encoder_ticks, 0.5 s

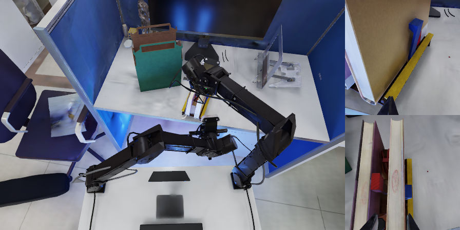R joints 36 90 87 -60 37 53, 355 -161 215, 62 -25 -74, -40 -92 -2, 29. L joints -77 143 104 -17 -77 -53, 267 -173 66, 97 6 -23, 6 -100 0, 0. Camera -164 0 858, 50 -2 -86, -3 -100 1
2456,3071,3037,1368,2467,2648,29,1167,3670,3231,1859,1173,1439,0

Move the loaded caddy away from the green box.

2458,3074,3046,1342,2458,2649,30,1170,3670,3230,1857,1130,1435,0
